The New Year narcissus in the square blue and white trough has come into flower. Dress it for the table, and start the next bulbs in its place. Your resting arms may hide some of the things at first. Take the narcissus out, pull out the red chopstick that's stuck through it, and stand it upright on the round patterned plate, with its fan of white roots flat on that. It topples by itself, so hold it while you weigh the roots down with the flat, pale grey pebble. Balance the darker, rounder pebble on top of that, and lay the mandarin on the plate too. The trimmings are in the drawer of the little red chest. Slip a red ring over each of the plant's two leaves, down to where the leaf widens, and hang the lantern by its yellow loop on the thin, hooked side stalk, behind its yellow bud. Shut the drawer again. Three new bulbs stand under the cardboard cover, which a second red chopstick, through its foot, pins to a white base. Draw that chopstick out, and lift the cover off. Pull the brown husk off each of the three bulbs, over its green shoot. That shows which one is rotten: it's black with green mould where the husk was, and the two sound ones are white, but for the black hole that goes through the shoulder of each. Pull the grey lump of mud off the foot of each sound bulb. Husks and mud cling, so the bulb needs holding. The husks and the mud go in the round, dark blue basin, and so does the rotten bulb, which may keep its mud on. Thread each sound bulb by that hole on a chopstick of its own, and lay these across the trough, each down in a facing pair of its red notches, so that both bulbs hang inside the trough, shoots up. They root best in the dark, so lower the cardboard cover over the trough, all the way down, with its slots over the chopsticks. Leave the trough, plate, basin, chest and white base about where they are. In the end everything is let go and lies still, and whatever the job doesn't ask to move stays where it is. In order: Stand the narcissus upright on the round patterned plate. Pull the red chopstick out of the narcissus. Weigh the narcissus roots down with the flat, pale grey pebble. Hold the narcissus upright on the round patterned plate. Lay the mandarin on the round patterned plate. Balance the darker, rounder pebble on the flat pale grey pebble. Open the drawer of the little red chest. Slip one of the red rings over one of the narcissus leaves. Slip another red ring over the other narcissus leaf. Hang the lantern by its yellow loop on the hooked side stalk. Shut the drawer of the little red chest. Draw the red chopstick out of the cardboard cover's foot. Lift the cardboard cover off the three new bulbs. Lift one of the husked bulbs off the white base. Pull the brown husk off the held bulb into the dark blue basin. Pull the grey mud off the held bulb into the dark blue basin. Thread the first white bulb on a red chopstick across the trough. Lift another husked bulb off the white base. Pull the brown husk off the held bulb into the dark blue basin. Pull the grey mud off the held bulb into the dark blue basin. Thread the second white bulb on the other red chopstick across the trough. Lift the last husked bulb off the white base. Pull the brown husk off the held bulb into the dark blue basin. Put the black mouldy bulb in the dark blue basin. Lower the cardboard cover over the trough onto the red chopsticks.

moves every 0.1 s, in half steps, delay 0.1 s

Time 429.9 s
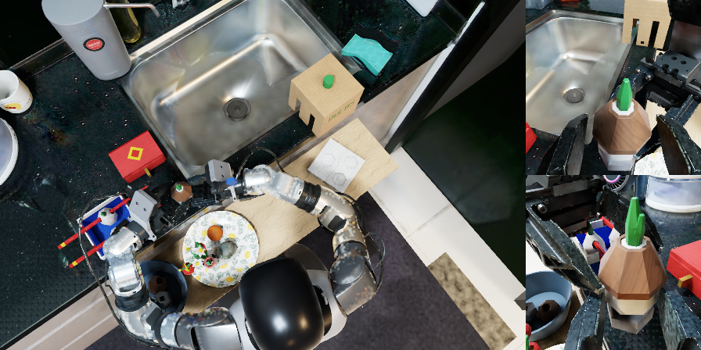C572 R455736316401507485485501599038e543738306 L459729318562525574577498436053e438741250

L505500504
hold
hold
hold
L503500499500500500460
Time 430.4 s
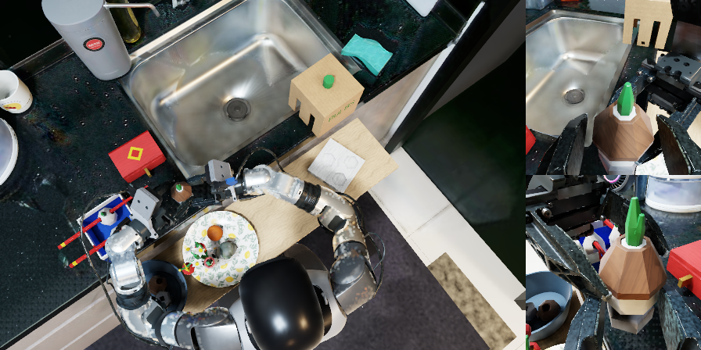C572 R455736316401507485485501599038e543738306 L459729318562525574577498436053e439741250

L503500499500500500460
L502500501500502500460
L500500500500502500460
L500500500500500500460
hold
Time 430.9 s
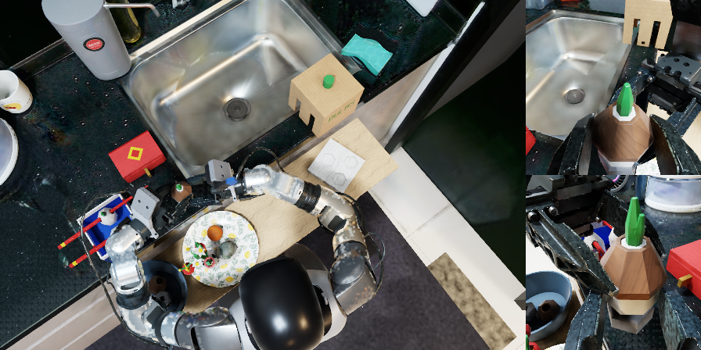C572 R455736316401507485485501599038e543738306 L460729319562525574577498436043e439741251

hold
hold
hold
L501486498
L501472498
L501448498
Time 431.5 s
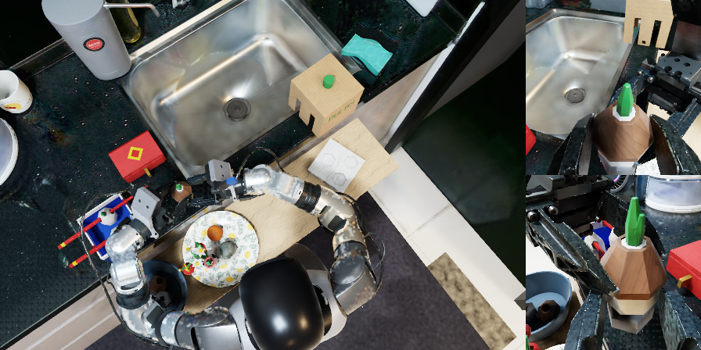C572 R455735316401505484484500599038e543738306 L459728319561526574577498437043e438739252

R500506500 L503430499
R500506500 L501422498
L500424500
L500458500493502495490
L500490500493502495490
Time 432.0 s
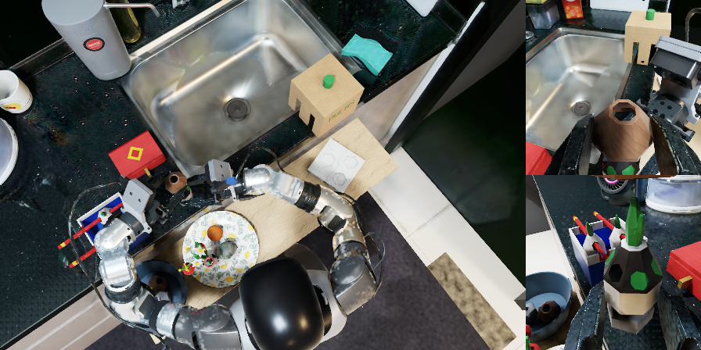C572 R455735316401506484484501599038e543738307 L459710319561524575577502437043e436730257

L500508500495502496490
hold
hold
hold
hold
L486508474498498499490
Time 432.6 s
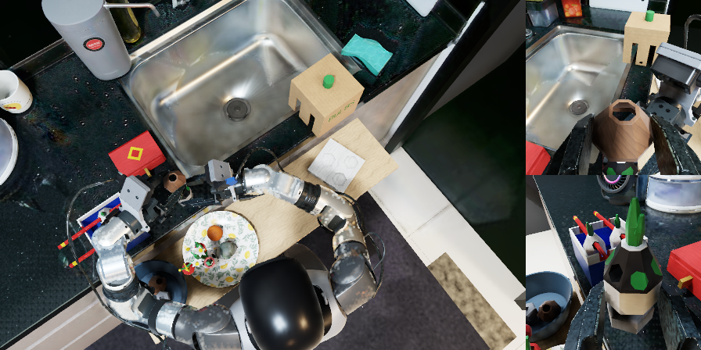C572 R455735315401507484484501599038e543738307 L459711319562525574577499436043e435729256

L469512449
L464508439503496499490
L476516443506494500490
L483532445504492501490
L485542446502488505490
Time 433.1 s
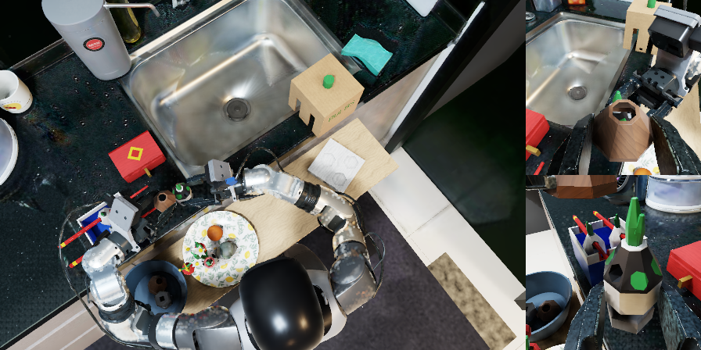C572 R455735316401507484484501599038e543738307 L453719307559527576580495440043e435733245

L489520464504492506490
L483522464504490508490
L474536459497488509490
L469552449492486512490
L478526467499490510490
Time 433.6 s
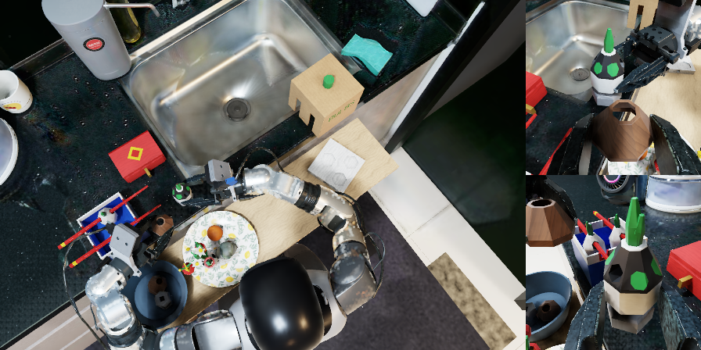C572 R455735316401507484484501599038e543738307 L450729297553532578584494446043e439739234

L476526466496492511490
L472538460492492512490
L463554449485490514490
L474532465493494513490e519492452
L473534467491494514490e518486453
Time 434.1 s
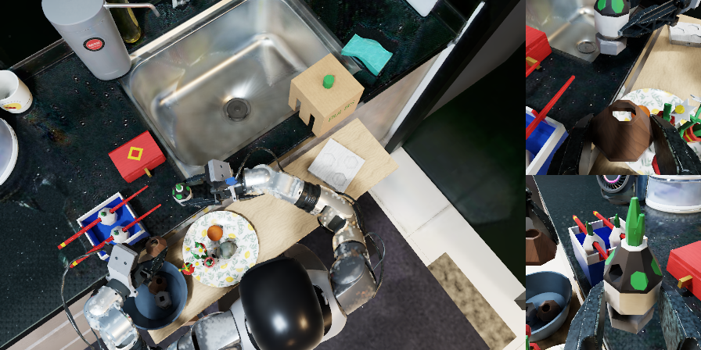C572 R455735316401507484484501599038e543738307 L445738288547542578586496450043e443741223

L475542464490496511490
L472554454485494512490
L475538468490494511490
L480544472489496513490
L485558471487498512490e520488467
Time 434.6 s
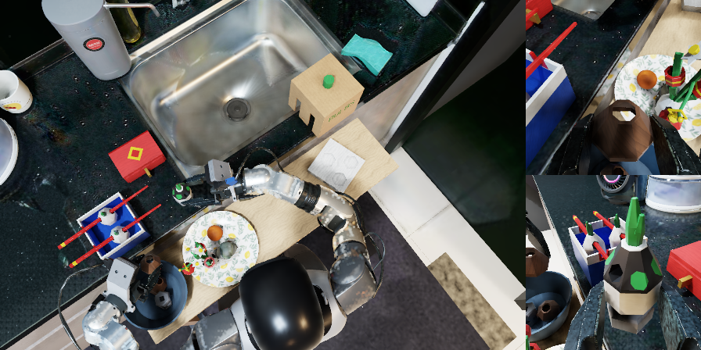C572 R455735316401507484484501599038e543738307 L441747281542551575588498452043e448740215

L485576463481498510490e526486462
L492552476488498509490
L495550485493500508490
L494566481489498507490
L495570479487498506490
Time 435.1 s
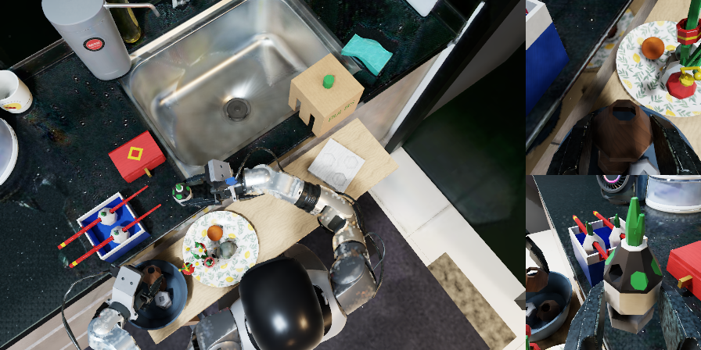C572 R455735316401507484484501599038e543738307 L439761276539559571588498453043e452739210

L497564484492498506490e512500489
L497556490494500504490e506500494
L498550493
L498532495
L500526494
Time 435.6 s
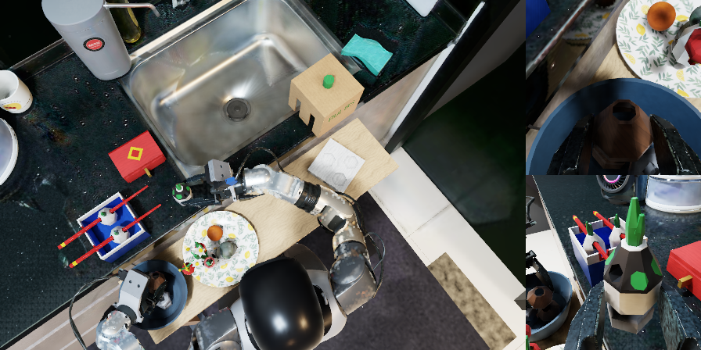C572 R455735316401507484484501599038e543738307 L439772275538562569589497454043e454741210

L500524494
L498526495
L498522495
L498522495
L500520494
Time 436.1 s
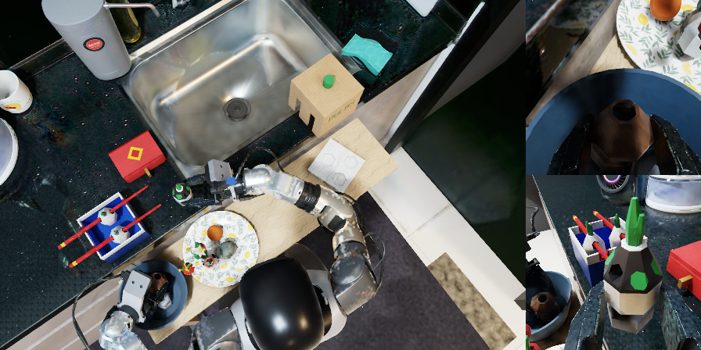C572 R455735316401507484484501599038e543738307 L439777275538562569589497454043e454743210

L500520494
L499516496
L499510496
L499506496
L500504494497500501514
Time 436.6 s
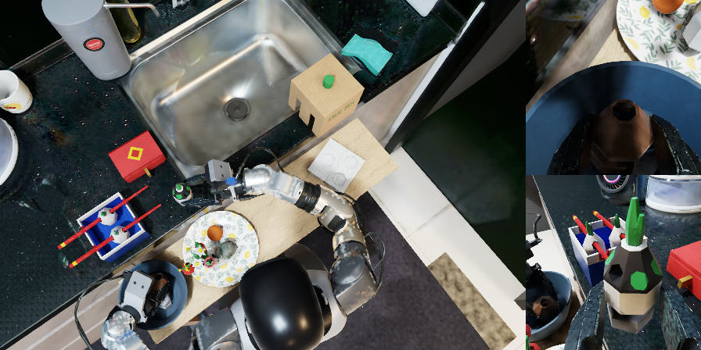C572 R455735316401507484484501599038e543738307 L439779275538562568589497454043e455744211

L498502493497500501510
L499502496497500501507
L498502495
L498502495
L499502496
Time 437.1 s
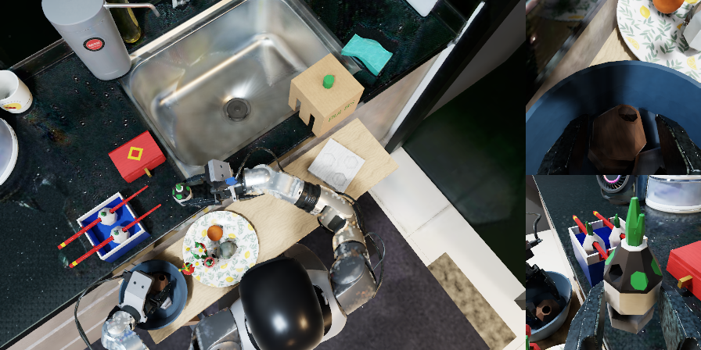C572 R455735316401507484484501599038e543738307 L439779275538562568589497454052e455744211

L499502496
L499502496
L499502496
L499502496
L499502496
L499502496
L499502496
L499500496
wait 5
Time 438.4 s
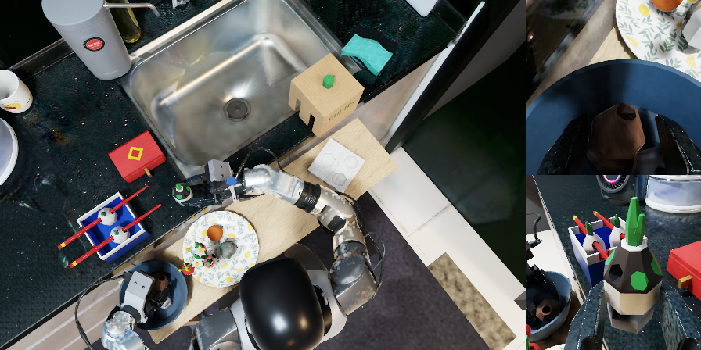C572 R455735316401507484484501599038e543738307 L439779274538563568588497453052e455744211

hold
hold
hold
R500510500 L499470497
R500520500 L498440495
R502528501 L498418495
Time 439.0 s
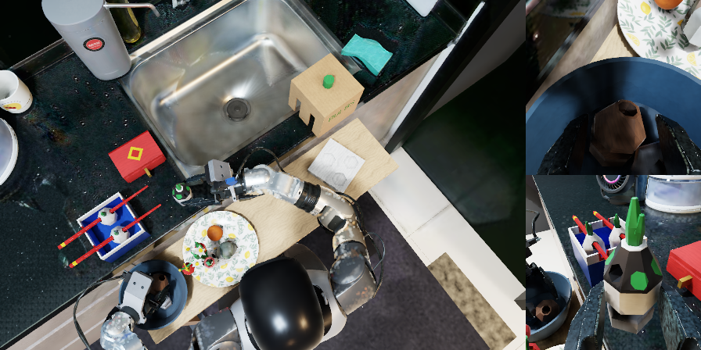C572 R454736316401506485485501599038e543739306 L438775273537565567589498454052e454742210

R502522501 L500440500
R501520498 L504440514511496493500
R501524498 L508434526517496489500
R501530498 L510420533520496486500
R500522500 L512420538522496485500
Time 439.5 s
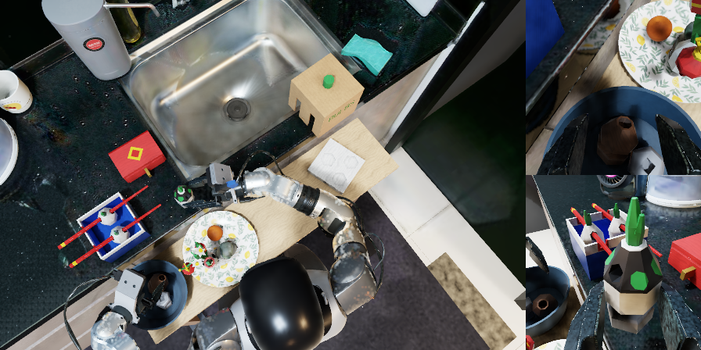C572 R455742316401507485485501599038e543741305 L439759277538557573589498455052e451738210

R501512498 L515422543525496483500
R501504498 L516426546527498484500
R501502498 L511452529517498487500e488496511
R501504498 L517454531517502487500e487498512
R501502498 L524446540521504488500
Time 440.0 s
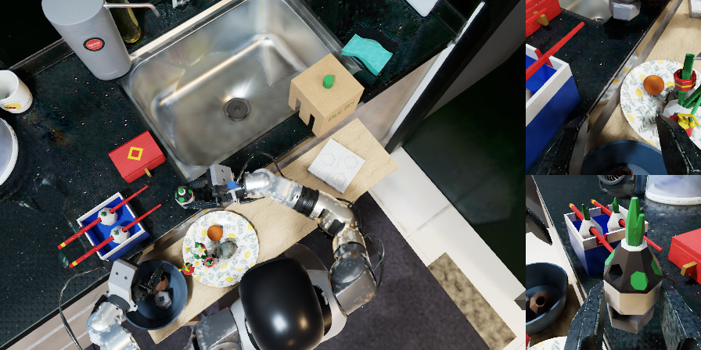C572 R455743316401507485485500599038e543741304 L441747284541544580590497456052e448739214

L528434552528506487500
R501502498 L522460533517504489500
L523470538515508486476
L527468550517510487476
L528462561520512484487
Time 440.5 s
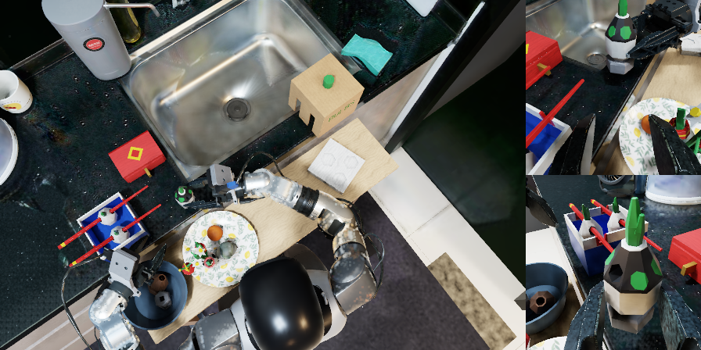C572 R455743316401507485485500599038e543741304 L447735296548525584587500450029e444740220

L521478543511510487500
L517482536506510489500
L514480532507512492500
L515478531507512492500
L510484527505510493500
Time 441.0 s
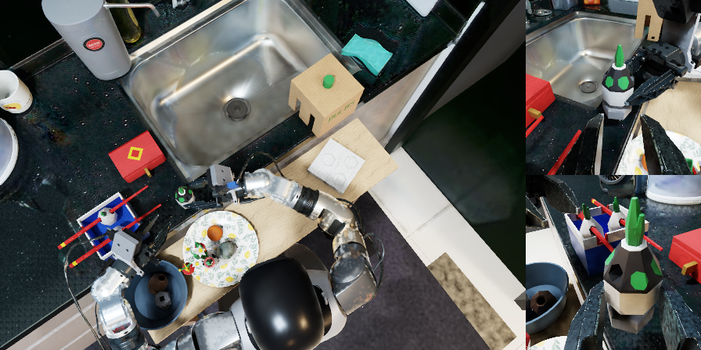C572 R455743316401507485485501599038e543741304 L450730303555518582583499444028e440740227

L509486522504508495500
L507486517504506495500
L507488515504506495500
L505488515504506495500
L505486515506506496500
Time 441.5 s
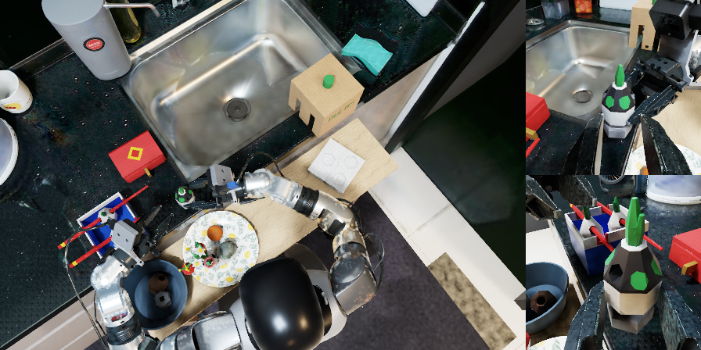C572 R455743316401507485485501599038e543741304 L451728307559515579581499441028e439739231

L505486515505506498500
L505488510503504497500
L504492506
L503494503
L501494503
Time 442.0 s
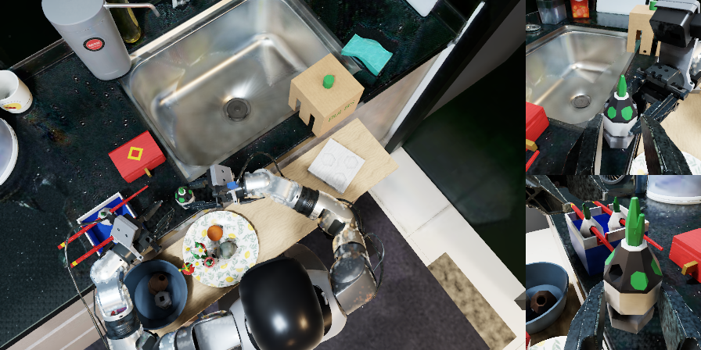C572 R455743316401507485485501599038e543741304 L452727308560514579579499439028e438738233

L502494501
L502492501
L501492503
L501492503
L501492503
L502492501
L502494501
L502494501
L502496501
L502496501
L502496501
L502496501
L502496501
L500496500
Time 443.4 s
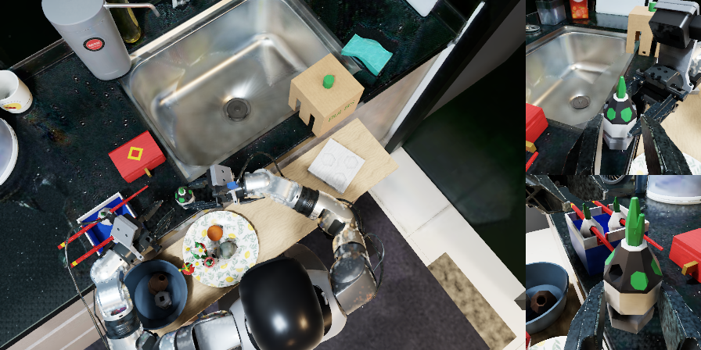C572 R455743316401507484485501599038e543741304 L452727308561514578579499439028e438738234

hold
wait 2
L513502517
L524506529
L525512530
L523514525
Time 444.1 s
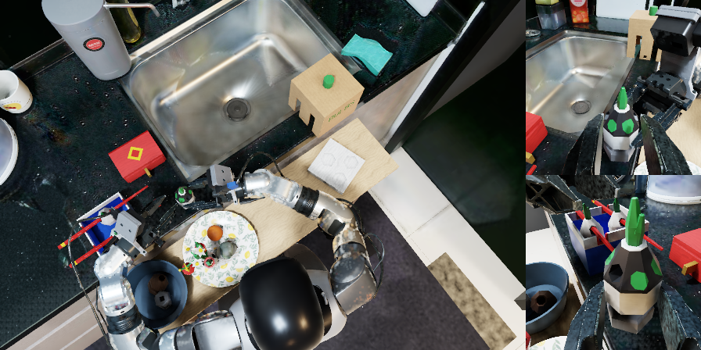C572 R455743316401507484484501599038e543741304 L455727312561512578579499439028e438739236

L520512522
L516510520
L513510517
L512510515
L507508511
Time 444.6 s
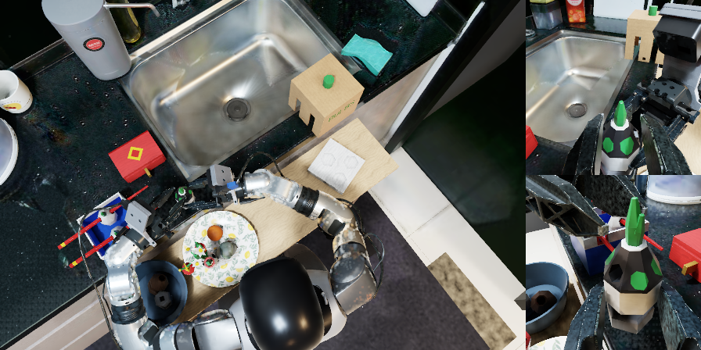C572 R455743316401507484484501599038e543741304 L458728316561512578579498438028e438740240

L507506511
L509506512
L508506513
L505506510
L502504505
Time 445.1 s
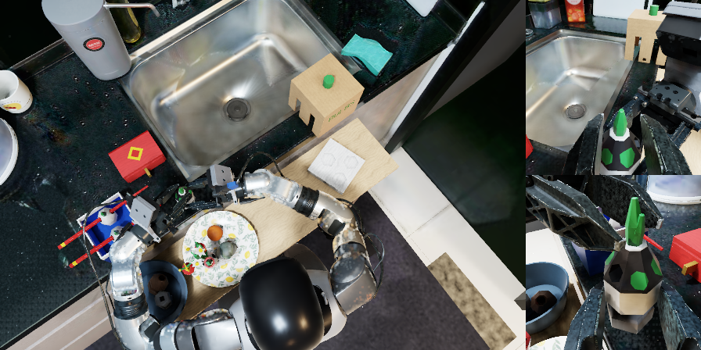C572 R455743316401507484484501599038e543741304 L460729318562512578579498438028e438741242

L499504502
hold
hold
L499502502499500502472
L499502502499500502472
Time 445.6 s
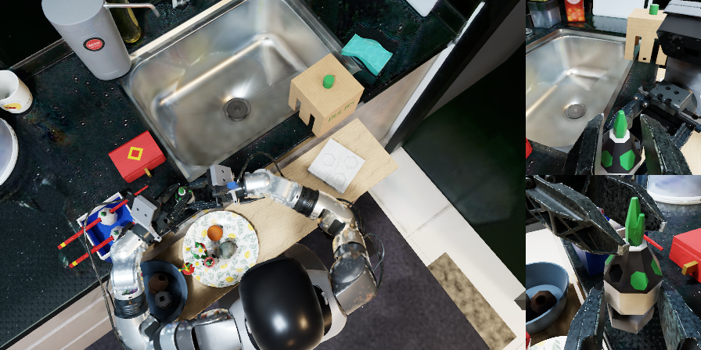C572 R455743316401507484484501599038e543741304 L460729319561513578579498438014e438741242

L499502502499500502486
L502502501500500500491
L500502500500500500491
L500502500500500500491
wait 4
R501500498502500501515
R500500500502500501515
R500500500502500501513
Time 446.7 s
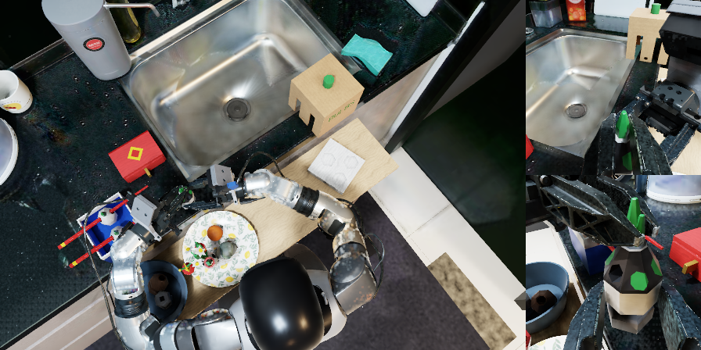C572 R455742315401506484484500599050e543741304 L460729319561513578579498439009e438741242

hold
hold
hold
R500504500
hold
hold
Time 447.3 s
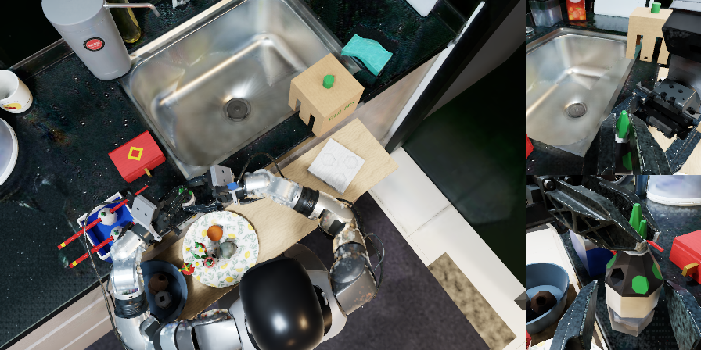C572 R455743315401506484484500599052e544741304 L460729319561513578579498439009e438741242

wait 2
R530500504
R560498510
R559492508
R550478513497504501500 L490484475503498499491
R551474524497510501500 L479470452505494498491
R558474535497514501500 L474456434506492494491
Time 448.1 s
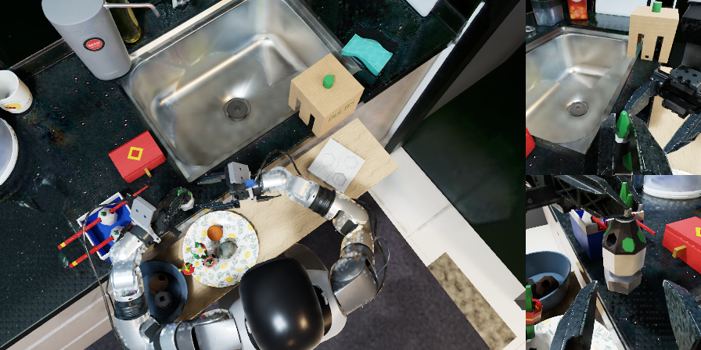C572 R467742319401509487487500599052e553741304 L458729315559513580581498441009e438741239

R540478525497510501500 L483458452508496494491
R539476533498514499500 L479468450506496496491
R549472542498518499500 L470476441501496498491
R560470553496524499500 L462480427499494497491
R542476538498518499500 L474480448
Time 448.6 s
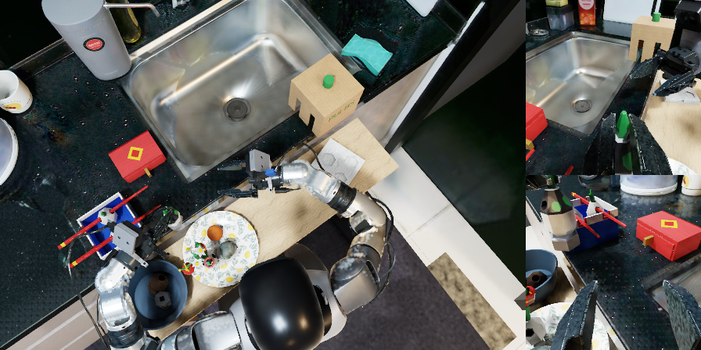C572 R478738327401510500500500600052e562738303 L451723303555511583583496445009e440740229

R542476538498518499500 L474492448503494499491
R550476545498520499500 L467506442498492499491
R561472555497526497500 L457516430496488501491
R543476540498518499500 L467508450497492503491
R546476539498520499494 L468516453499488504491
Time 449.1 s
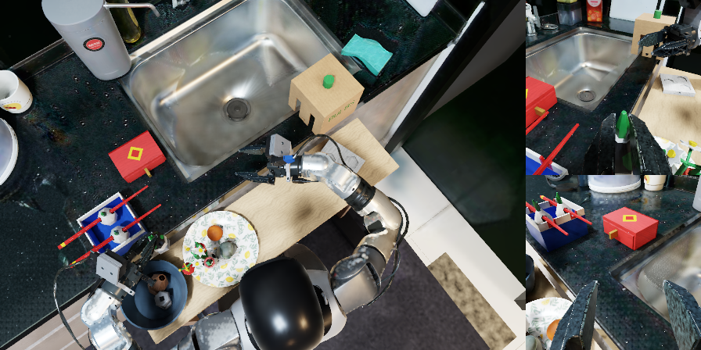C572 R488733336402513515515500599052e569734301 L445724290551511585586495449009e445740220

R554476546498524499494 L467530448499486504491
R566474555499528497500 L462542440497482503491
R546476539498520499500 L473528457499488504491
R549478542498520499500 L475532457499486504491
R559478550498524499500 L475542451499482502491
